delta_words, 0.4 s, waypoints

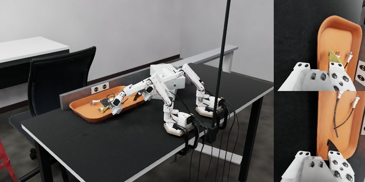R 3 614 1279, -55 83 12, -60 -49 63, 28. L -144 613 1141, -52 84 15, -60 -48 63, 28. Camera 636, 0 40 92, 100 0 0

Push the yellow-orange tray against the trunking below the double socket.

R up 1 away 3 tipaway 0 close 1 L left 1 up 1 away 2 tipaway 0 open 1
